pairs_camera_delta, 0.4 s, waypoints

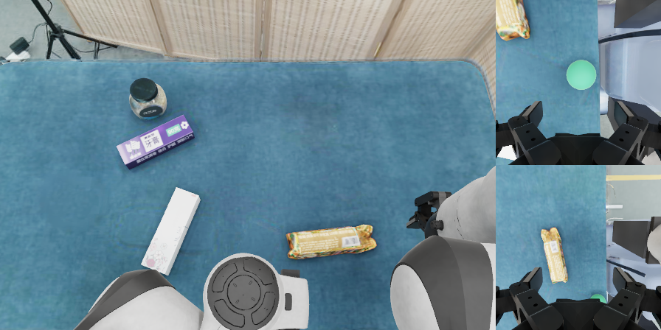R 254 136 537, 2 41 91, -6 91 -41, 85. L -7 248 643, -1 39 92, -6 92 -39, 85. Camera 851, 0 -38 -92

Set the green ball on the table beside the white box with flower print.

L: position x=+15 y=+44 z=+87 rotation rx=+0.5 ry=+0.8 rz=-0.5
